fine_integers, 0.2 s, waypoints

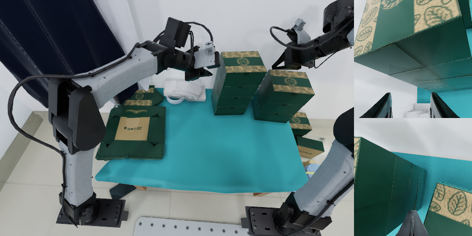R 465 -311 236, 41 40 -82, 21 -91 -35, 0. L 457 -75 225, 36 -77 -53, -86 -5 -50, 36. Camera -22 6 623, 55 5 -83, 5 -100 -3
46484,-31140,23646,-26618,-1747,-6417,0,45703,-7547,22546,16183,-19800,13716,3648

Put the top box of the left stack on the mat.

47025,-30538,24594,-26394,-2041,-6813,0,45655,-8301,23243,15847,-19782,13892,3584
